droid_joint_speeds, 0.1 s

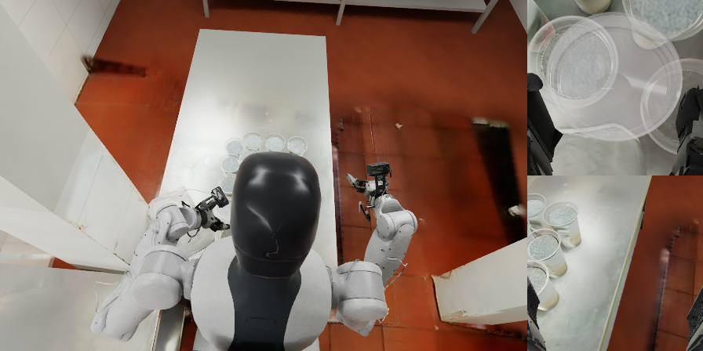R joints -87 -76 121 -127 -48 -26 59, 454 -345 303, 93 26 -26, 26 -96 -3, 120. L joints 106 -57 -91 -136 50 -31 -62, 303 162 162, 42 -55 -72, -81 -59 -2, 93. Camera -157 5 1304, 49 1 -87, 6 -100 2

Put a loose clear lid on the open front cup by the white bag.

[0.00, 0.00, 0.00, 0.00, 0.00, 0.00, 0.00, 0.00, 0.14, 0.12, 0.04, -0.10, -0.05, -0.19, 0.00, 0.28]
